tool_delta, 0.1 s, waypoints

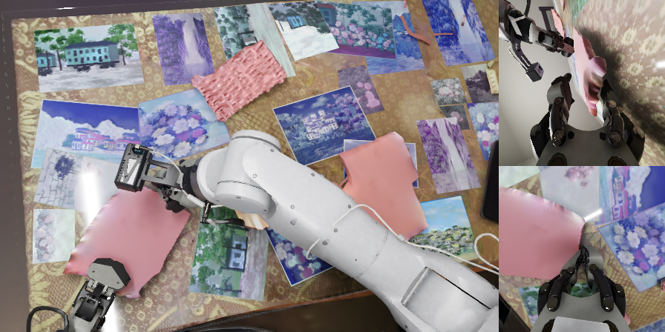R -7 835 221, -49 87 10, 22 1 98, 0. L -79 817 70, 37 37 85, -15 93 -34, 50. Camera 853, 17 94 31, 98 -18 0

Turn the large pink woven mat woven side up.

R500500500500500500500 L500498500500499500472
